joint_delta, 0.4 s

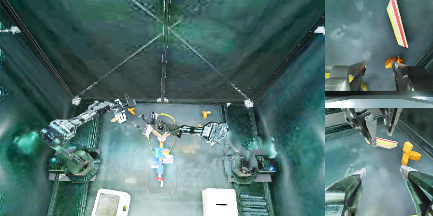R joints -23 40 0 -1 -22 1, 252 148 69, 36 87 -34, 93 -38 1, 51. L joints 56 2 32 -13 41 43, 292 234 76, 14 -29 -95, 93 37 2, 43. Camera -226 20 1231, 44 -2 -90, 1 -100 2

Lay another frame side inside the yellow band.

R501505500509495492501 L552455557507456419501
